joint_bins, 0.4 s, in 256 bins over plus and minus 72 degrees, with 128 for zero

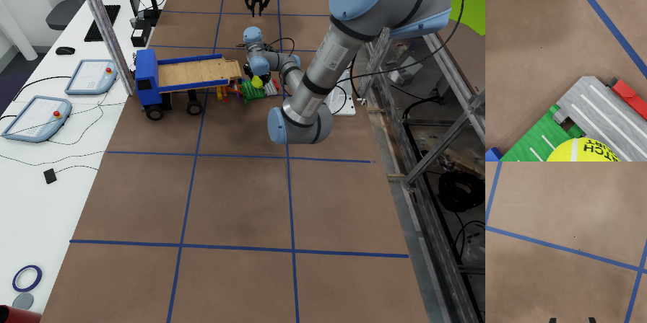R joints 43 -82 135 -106 116 133, 358 -344 242, 0 0 -100, -97 -25 -1, 33. L joints -23 -137 -84 -104 -116 42, 339 -46 48, -12 -23 -97, -86 51 -1, 67. Camera 379 1118 998, 2 -57 -82, -100 -3 0

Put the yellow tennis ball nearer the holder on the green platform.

128 128 128 128 128 128 98 128 128 128 128 128 128 80
